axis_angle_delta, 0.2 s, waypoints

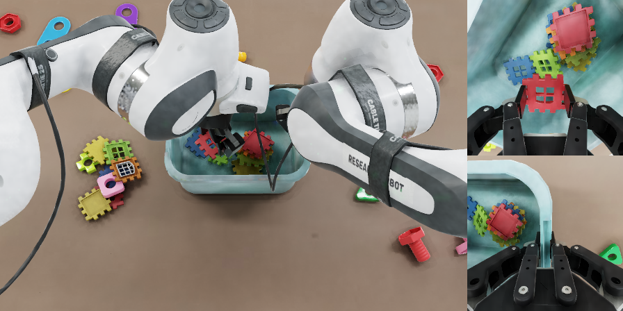R 507 -110 100, -1 12 -99, 6 -99 -12, 14. L 488 49 95, -2 -2 -100, -75 -66 3, 50. Camera 150 0 856, 38 2 -93, 6 -100 1

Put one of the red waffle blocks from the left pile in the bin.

right position: 0.0 0.0 0.0; rotation: 0.36 0.33 -0.87 0.4; gripper: 0.0
left position: 0.6 -0.1 0.4; rotation: 0.72 -0.68 0.14 1.9; gripper: 7.0
